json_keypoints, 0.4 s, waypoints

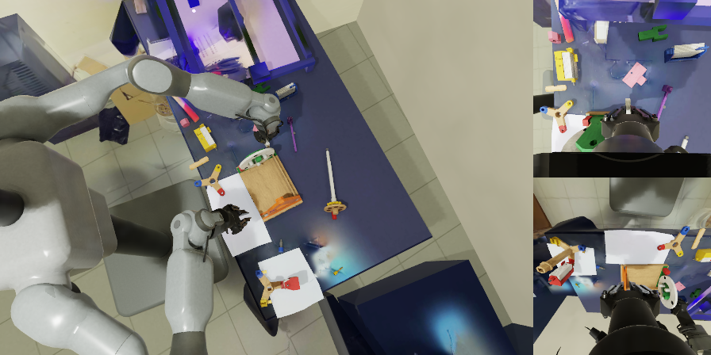R 467 -129 174, 49 5 -87, -11 99 -1, 18. L 633 137 50, 0 2 -100, 99 10 0, 14. Camera 461 -308 1344, 9 23 -97, 93 -36 0
{"right": {"points": [408.5, -135.1, 278.9, 469.4, -148.0, 174.6, 465.1, -110.3, 174.3]}, "left": {"points": [633.2, 134.1, 170.4, 649.3, 138.7, 50.4, 615.9, 135.3, 50.5]}}

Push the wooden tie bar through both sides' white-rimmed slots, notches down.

{"right": {"points": [408.4, -136.5, 279.3, 469.8, -147.9, 175.0, 465.3, -110.7, 175.1]}, "left": {"points": [632.5, 130.8, 170.0, 642.6, 133.2, 50.0, 622.7, 131.2, 50.0]}}
